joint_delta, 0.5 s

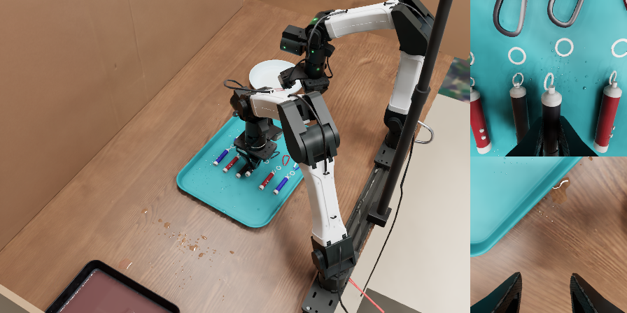R joints 1 93 65 -63 0 -40, 279 -245 98, -1 -1 -100, 66 -76 0, 39. L joints -34 120 86 -56 -1 61, 322 27 37, 1 0 -100, -99 10 -1, 12. Camera -74 849 1120, 32 -57 -76, -87 -49 0

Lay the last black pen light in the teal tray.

R500500500500500500501 L500515476522500490493
